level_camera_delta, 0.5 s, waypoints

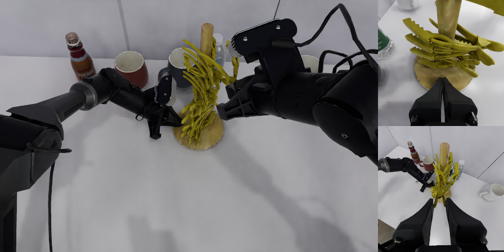R 88 374 305, -33 70 64, 89 0 46, 23. L -16 675 430, 72 70 1, -1 2 -100, 0. Camera 695, 2 85 53, 100 -2 0

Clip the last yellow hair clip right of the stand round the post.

R479504540500500501477 L497509498499500503500
